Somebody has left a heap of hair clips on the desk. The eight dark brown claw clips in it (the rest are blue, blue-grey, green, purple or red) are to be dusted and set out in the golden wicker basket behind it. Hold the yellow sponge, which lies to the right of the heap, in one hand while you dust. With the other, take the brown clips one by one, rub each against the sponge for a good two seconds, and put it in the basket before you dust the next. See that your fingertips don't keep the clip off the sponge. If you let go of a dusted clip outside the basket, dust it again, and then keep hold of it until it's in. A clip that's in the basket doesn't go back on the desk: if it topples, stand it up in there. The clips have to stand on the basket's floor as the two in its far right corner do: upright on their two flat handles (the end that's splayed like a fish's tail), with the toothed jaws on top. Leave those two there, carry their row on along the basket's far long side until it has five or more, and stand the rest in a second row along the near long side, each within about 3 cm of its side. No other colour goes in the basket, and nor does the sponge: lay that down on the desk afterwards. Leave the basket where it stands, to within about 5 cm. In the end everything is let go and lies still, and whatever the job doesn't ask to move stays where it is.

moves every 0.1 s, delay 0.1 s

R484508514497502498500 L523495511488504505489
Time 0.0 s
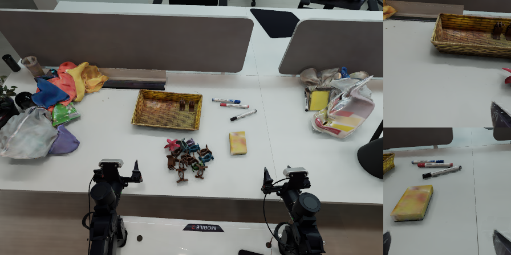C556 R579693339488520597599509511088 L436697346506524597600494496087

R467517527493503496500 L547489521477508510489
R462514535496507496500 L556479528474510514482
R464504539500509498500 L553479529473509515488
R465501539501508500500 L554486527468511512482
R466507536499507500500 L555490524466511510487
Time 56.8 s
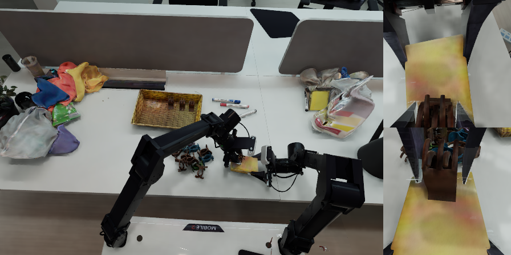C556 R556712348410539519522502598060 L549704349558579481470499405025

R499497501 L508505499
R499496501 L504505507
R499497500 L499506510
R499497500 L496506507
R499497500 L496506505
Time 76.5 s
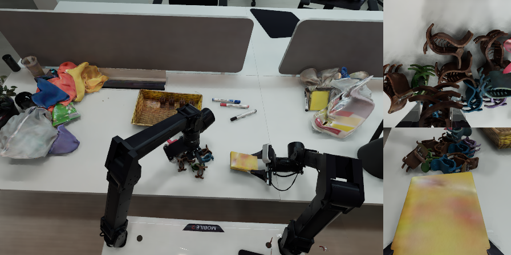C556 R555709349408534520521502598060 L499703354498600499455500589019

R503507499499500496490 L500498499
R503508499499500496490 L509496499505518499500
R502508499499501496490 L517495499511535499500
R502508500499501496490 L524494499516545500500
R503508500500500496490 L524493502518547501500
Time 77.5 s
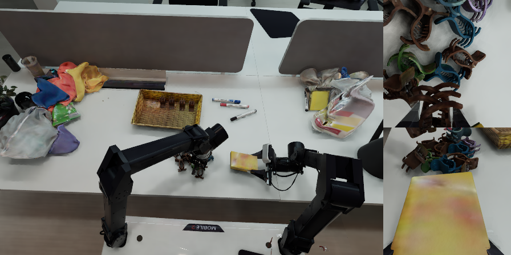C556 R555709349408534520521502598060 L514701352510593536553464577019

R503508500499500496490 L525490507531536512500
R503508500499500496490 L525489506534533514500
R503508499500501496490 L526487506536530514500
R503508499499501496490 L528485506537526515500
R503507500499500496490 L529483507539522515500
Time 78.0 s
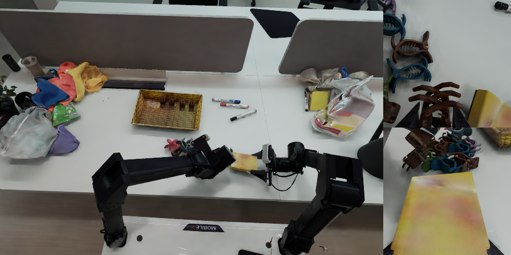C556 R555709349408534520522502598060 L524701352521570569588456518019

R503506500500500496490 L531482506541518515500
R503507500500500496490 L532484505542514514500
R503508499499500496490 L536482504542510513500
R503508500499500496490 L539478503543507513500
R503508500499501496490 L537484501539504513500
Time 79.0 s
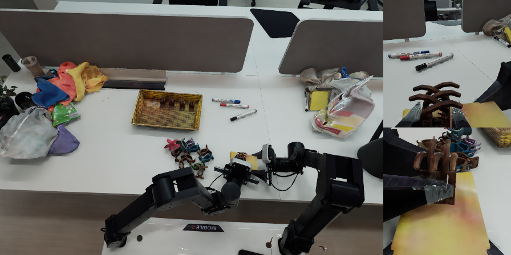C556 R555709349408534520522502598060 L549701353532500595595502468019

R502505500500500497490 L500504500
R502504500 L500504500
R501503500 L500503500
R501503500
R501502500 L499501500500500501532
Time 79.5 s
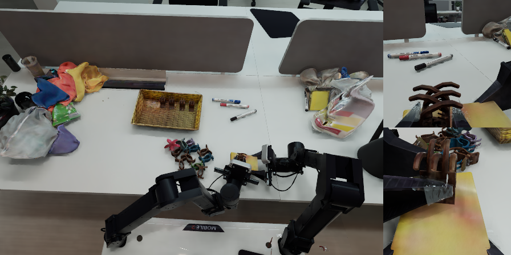C556 R555710349409536520521501598060 L549702353532499595595501468019

R501502500 L500501500500500500532
R501503500 L500501500500500500521
R501503500
R501503499
R501503499
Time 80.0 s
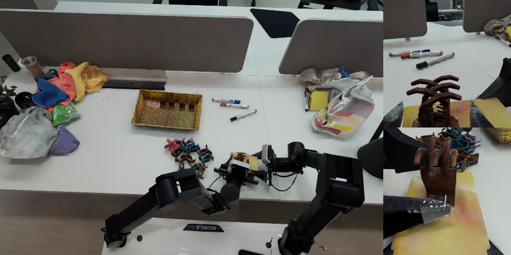C556 R555710349409536520521501598060 L548703353531499595595502469049

R501503499
R501503500 L499488491
R501503499 L496477483
R501503499 L495473482500504510500
R501503499 L495475487500506521500
R501503500 L496487495499511532500
R501503500 L498495499498515538500
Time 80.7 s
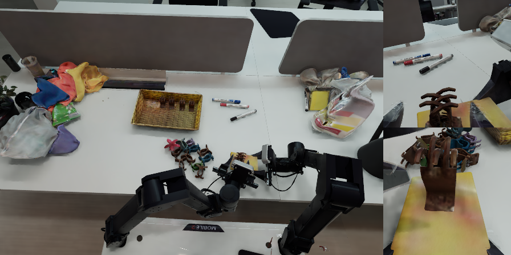C556 R555710349409536520521501598060 L546694347538507592590522462050

R501503500 L499500501496520538500
R501503500 L498502502495523536500
R501503500 L498504501492527532500
R501503500 L499504501489529528500
R501503500 L500502500486530523500
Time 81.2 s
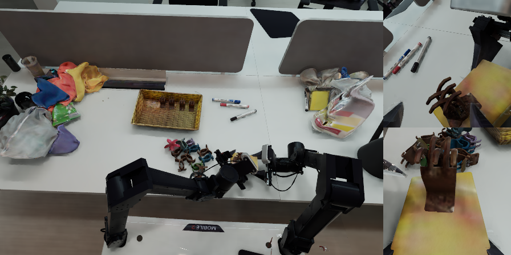C556 R555710349409536520521501598060 L545694349557540572548554431050

R501502500 L499502500484530520500
R501502500 L498502498481530516500
R501502500 L497502497478529513500
R501502500 L497502497476528511500
R501502500 L496506495474528511500
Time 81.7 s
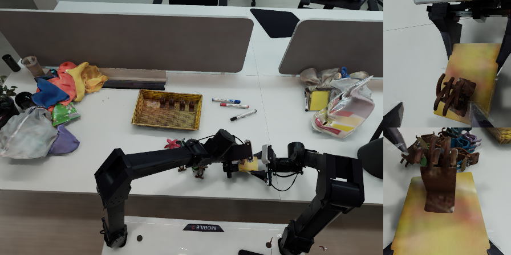C556 R555710349409537520521501598060 L545694352566571527501535406050

L495505495474526510500
L494503494474524509500
L493502493480518507500
L493501492486513505500
L497499492493508502500
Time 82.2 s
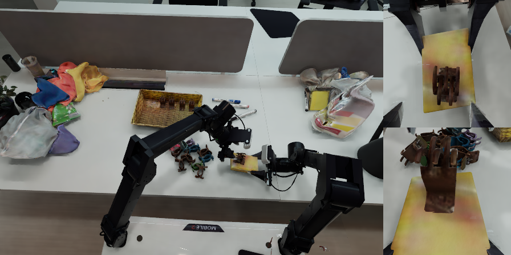C556 R556711349409537520522501598060 L543695354557580483470500404050

L499498494496504500500
L500497496
L501496498
L501497498
L501498498
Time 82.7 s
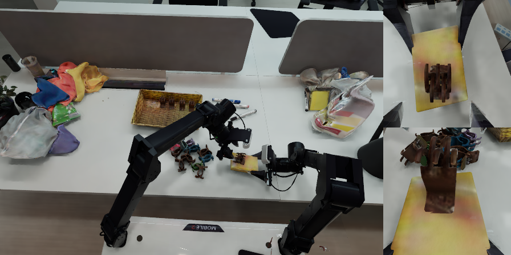C556 R556711349409537520522501598060 L543695353555581479468497405050

L501498497
L501498497
L501498497
L501497498
L501497498
L501497498
L500498498
L500498499
L501497499
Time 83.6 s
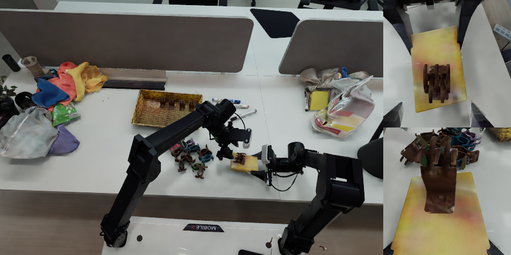C556 R556711349409537520522501598060 L543695352555580478468497405050

L501497499
L501497499
L501497498
L501497498
L508505497
L516513495500500499500
L519517494
L516516495
L510510498
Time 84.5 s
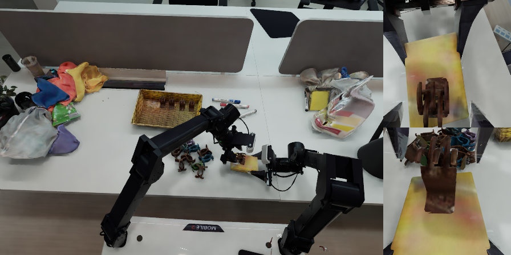C556 R556711349409537520522501598060 L548700350556580478467497406050

L507507500
L504503500501499500494
L502501500501499501494
L501500500500499500488
L501499500500499500488
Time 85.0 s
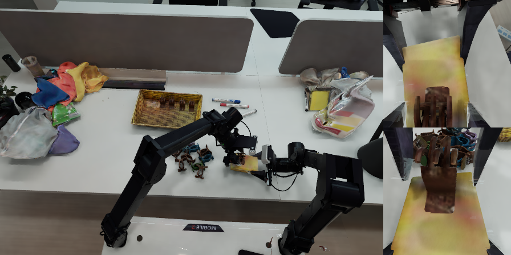C556 R556711349409537520522501598060 L549703350556580479467498406043

L501499499500500500491
hold
hold
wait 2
L500498500500500500494
L500499500500500500494
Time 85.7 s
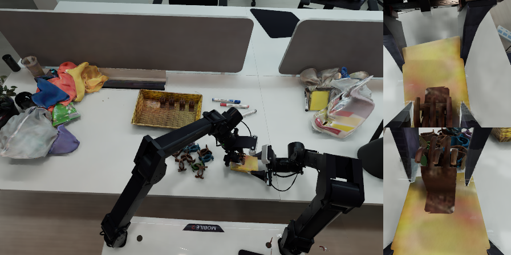C556 R556711349409537520522501598060 L549702350556580479468498405031

L500500500500500500488
L500500500500500500488
L500500500500500500488
L500500500500500500494
L500500500500500500494
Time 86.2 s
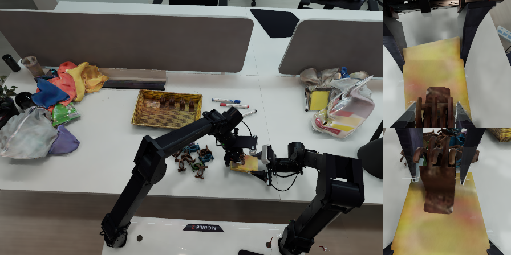C556 R556711349409537520522501598060 L549702350556580479468498405025

L500500500500500500494
L500500500500500500504
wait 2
L501504496
L501508493
L506506493
R499496500 L509503494
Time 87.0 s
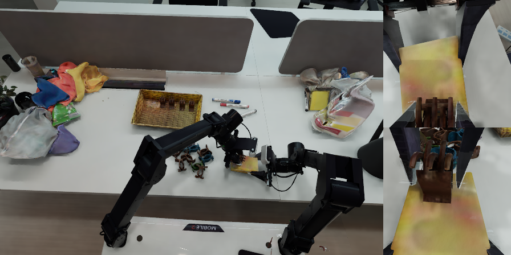C556 R556712349410539519521501598060 L550704349556580479467498406025

R498495501 L509502504
R499496501 L508502514
R498496500 L498503516
R498496500 L489503513
R498496500 L485504502
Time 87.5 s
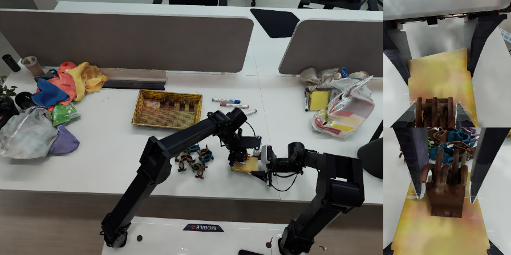C556 R556712349410539519522501598060 L553704351557579478467498406025

R498496500 L485503491
R499496500 L491503484
R499496501 L498502481
R499496501 L507502489
R499496501 L511502496
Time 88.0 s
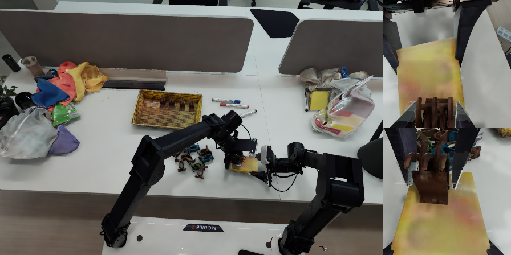C556 R556712349410539519521502598060 L550704347557580479467499406025

R499496501 L508502510
R499497501 L504503519
R499497500 L496504518
R499497500 L488504514
R499497500 L485504501
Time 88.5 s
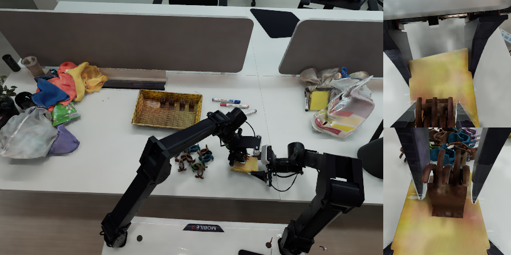C556 R556712349410539519521501598060 L553704352557579478467498406025

R499497500 L485504491
R499497500 L490503485
R499497501 L498503482
R499497501 L506502488
R499497501 L511502496
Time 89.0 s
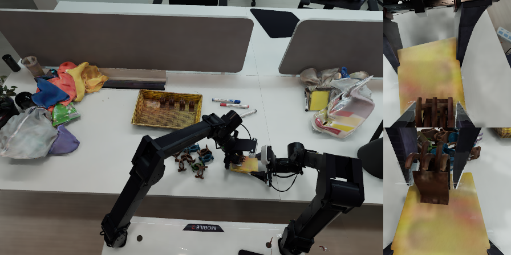C556 R556712349410539519521502598060 L550704348557579479467499406025

R499497501 L508503509
L504505518
L496505518
L488505515
L484506503
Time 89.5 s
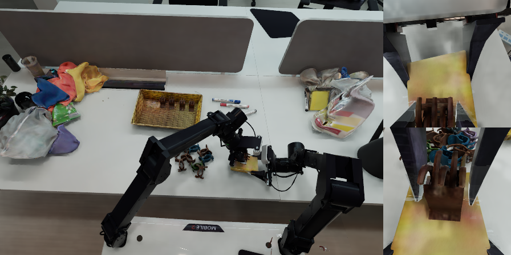C556 R556711349409538520522501598060 L554703351558579478467498406025

L484506492
L489505485501499503500
L496505482501499503500
L504504490
L508504499
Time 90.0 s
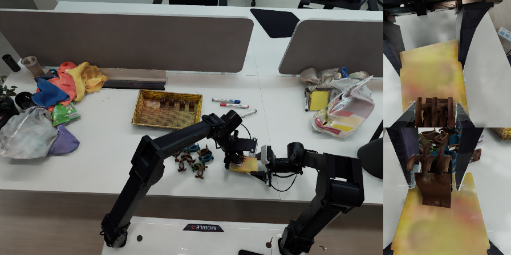C556 R555711349409538519521502598060 L551703347558579480467500406025

L504504506
L498505509
L497505507
L497505505
L497506504
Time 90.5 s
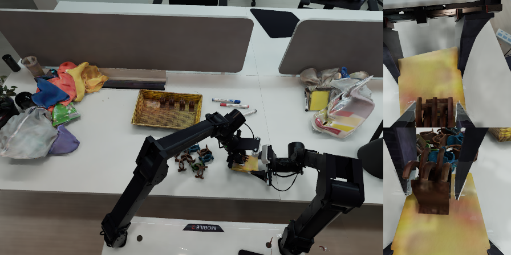C556 R556711349409538520522500598060 L552703349557579478467498406025

L497506504
L497505504
L497505504
L497505504
L497506503
L497505503
L497505504
L497506504
L497506503
L497505503
L491490508500496503500
L484476513499493505500
R502503500 L467473525498484508500
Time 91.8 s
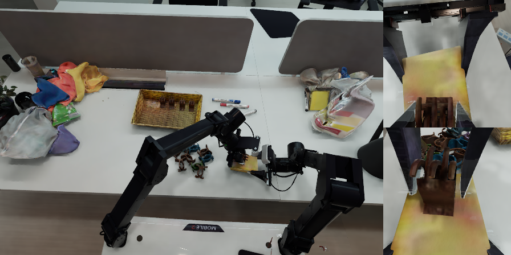C556 R555709349408534520521501598060 L551699351556580480470498405025

R503506500499500496490 L454478534496478510500
R503507500499501496490 L446488540496474510500
R503507500499501496490 L445492541497473509500
R503507500499500496490 L446496541498472508500
R503507500499500496490 L446499539499472508500
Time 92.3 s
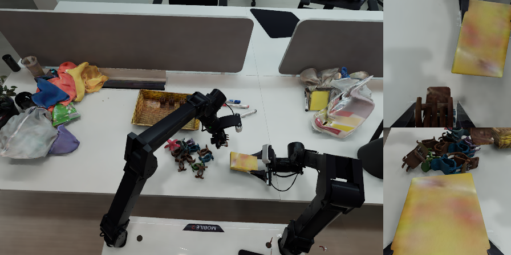C556 R555709349408534520522501598060 L528694370548588497508492401025

R503507500499500496490 L446499540500472507500
R503508499499500496490 L447497541501471505500
R503508499499500496490 L447497542503471504500
R503508500499501496490 L447497542504471504500
R503508500499501496490 L447496543505472503500
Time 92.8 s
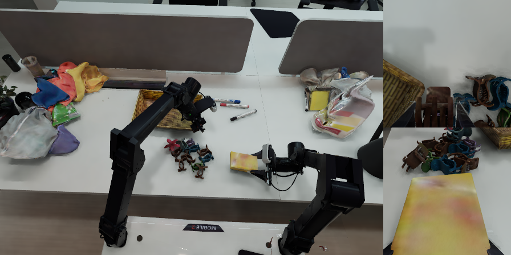C556 R555709349408534520521501598060 L504695389536592517551496414025

R503508500499501496490 L446496543505472502500
R503507500499500496490 L447496542506472500500
R503507500499500496490 L446496543506471500500
R503507500499500496490 L447497543507472499500
R503507500499500496490 L447498543507472498500
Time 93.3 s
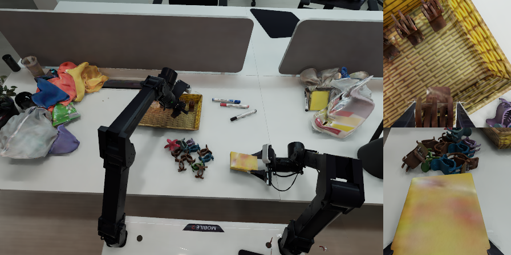C556 R555709349408534520521501598060 L483694407524590535580502440025

R503507500499500496490 L447499543508473497500
R503507500499501496490 L446499544508473497500
R503508499498501496490 L448503542509475496500
R503508499499500496490 L451507539508477496500
R503507500499500496490 L464507530507483497500
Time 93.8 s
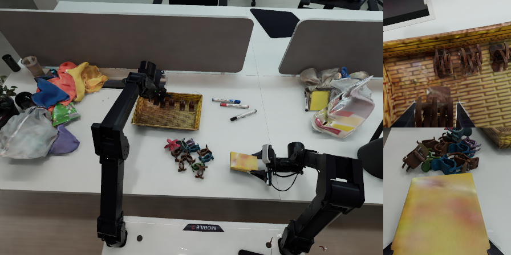C556 R555709349408534520522501598060 L457697428510585552598501479025

R503507500499500496490 L475505521505488498500
R503508500499501496490 L489500511504494499500
R503508500499501496490 L495497506503497499500
R503508500499500496490 L497497504
R503507500499500496490 L498497503
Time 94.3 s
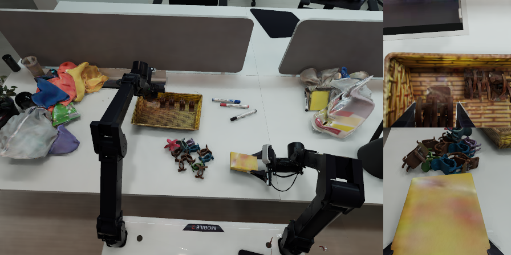C556 R555709349408534520522501598060 L452699433507583556599499489025

R503507500499500496490 L498497503
R503508500499500496490 L497497503
R503508500499500496490 L497497503
R503508500499501496490 L498497502
R503507500499501496490 L498498502
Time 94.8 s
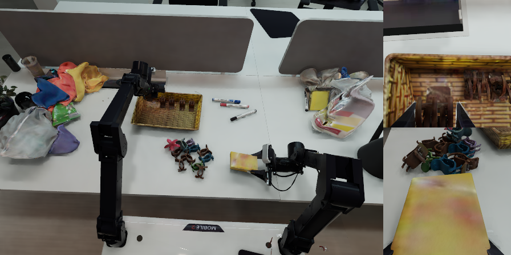C556 R555709349408534520521501598060 L452699433507583556599499489025

R503507500499500496490 L498498502
R503507500499500496490 L498497502
R503507500499500496490 L498498502
R503508499499500496490 L498498501
R503508499499501496490 L498498501
